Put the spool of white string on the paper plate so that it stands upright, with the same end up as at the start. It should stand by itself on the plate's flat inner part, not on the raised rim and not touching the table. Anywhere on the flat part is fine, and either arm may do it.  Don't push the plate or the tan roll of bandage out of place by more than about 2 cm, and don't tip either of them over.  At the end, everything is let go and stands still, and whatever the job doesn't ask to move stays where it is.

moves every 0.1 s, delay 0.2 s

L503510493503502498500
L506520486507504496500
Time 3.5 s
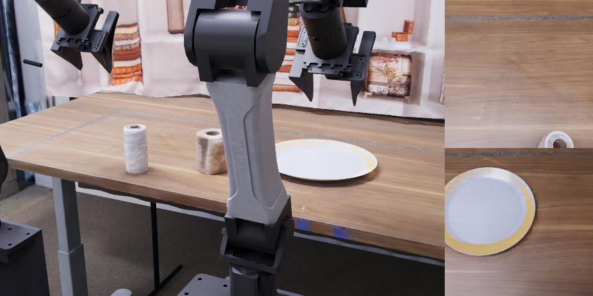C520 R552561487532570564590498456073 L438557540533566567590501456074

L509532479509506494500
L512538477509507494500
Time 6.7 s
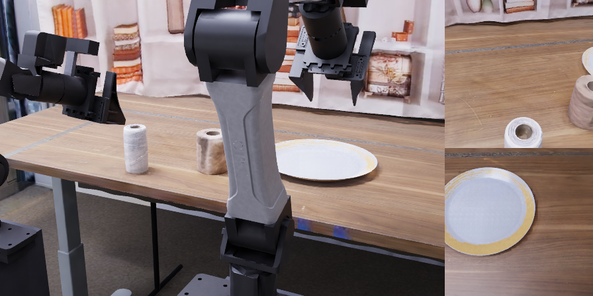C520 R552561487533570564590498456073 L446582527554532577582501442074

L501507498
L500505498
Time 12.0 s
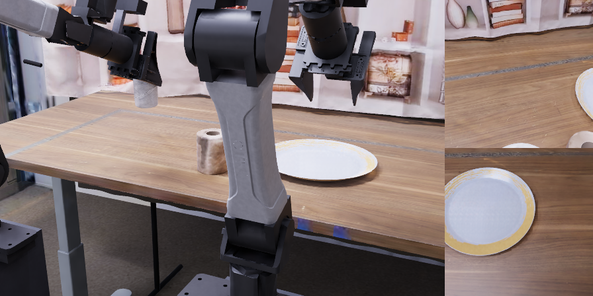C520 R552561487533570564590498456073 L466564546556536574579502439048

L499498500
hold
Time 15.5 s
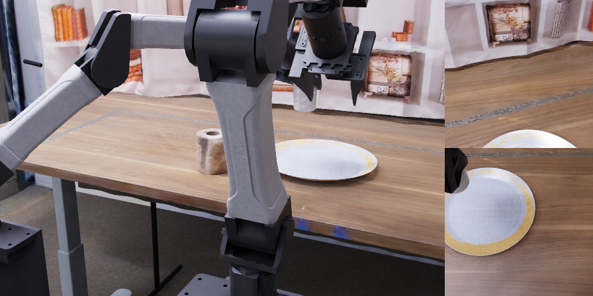C520 R552561487533570564590498456073 L552572549562536570575502434048

L512568502
L510572502
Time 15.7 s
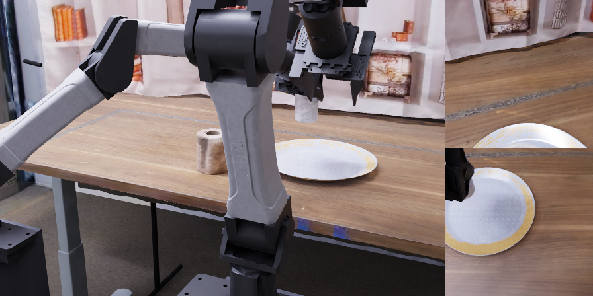C520 R552561487533570564590498456073 L553577550562535570575501434048

L507571501
L506566501
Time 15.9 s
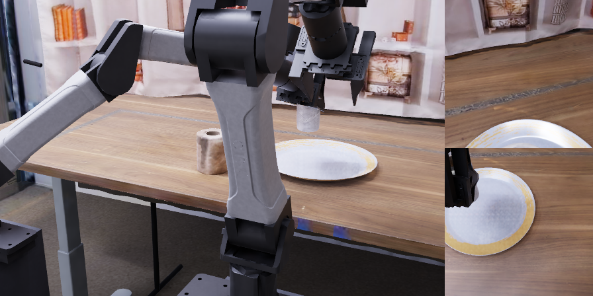C520 R552561487533570564590498456073 L555584550562535570575501433048

L505556501
L504549501
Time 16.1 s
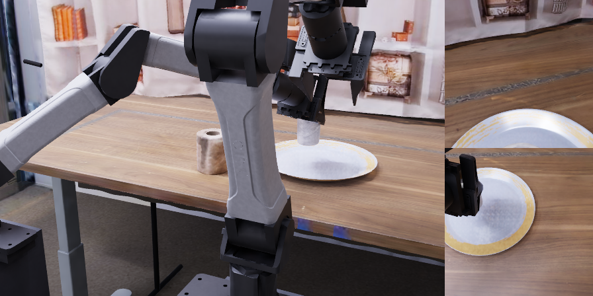C520 R552561487533570564590498456073 L555592550562536570575502433048

L503546500
L502548500
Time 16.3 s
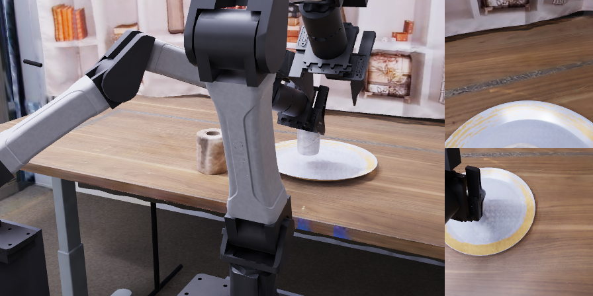C520 R552561487533570564590498456073 L555595550562536570575502433048

L501545500500501501527
L500542499499501502527
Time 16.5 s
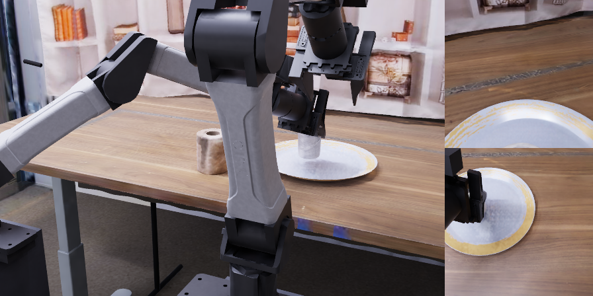C520 R552561487533570564590498456073 L556597550562534570575501433048

L499537499499501503526
L499535498499501503507
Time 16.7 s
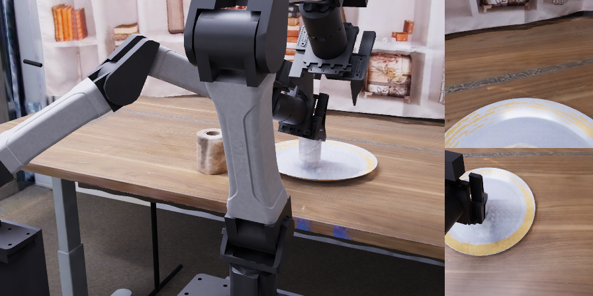C520 R552561487533570564590498456073 L556598550563533570575501433067

L498537498499501504500
L498538498499501504500
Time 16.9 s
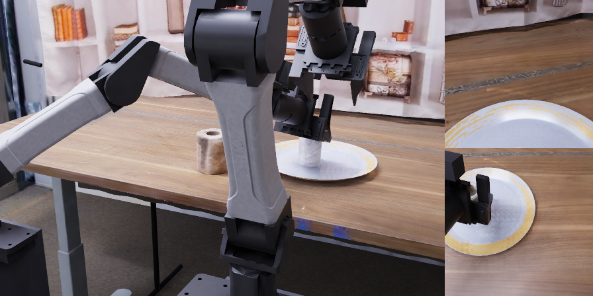C520 R552561487533570564590498456073 L557598551563533571575500433075

L497538498498501504500
L493532494498501505500
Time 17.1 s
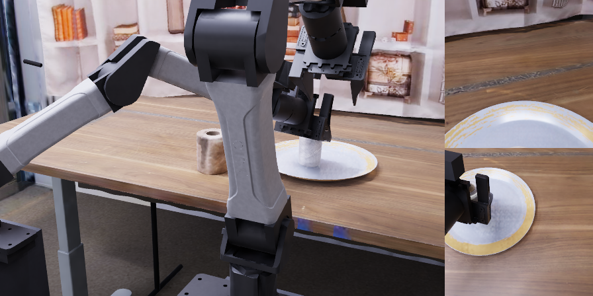C520 R552561487533570564590498456073 L557597551563532571575500433074

L489526489498501505500
L484516484498501505500
